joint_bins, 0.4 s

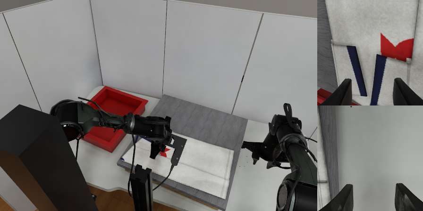R joints 2 83 -63 -2 65 9, 289 -302 206, 13 -2 -99, -9 -100 0, 37. L joints -53 99 -65 34 50 21, 291 60 171, 49 4 -87, -87 11 -48, 37. Camera -248 -110 899, 68 24 -69, 33 -94 0

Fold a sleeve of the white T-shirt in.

128 128 128 128 128 128 98 132 136 115 101 134 149 97
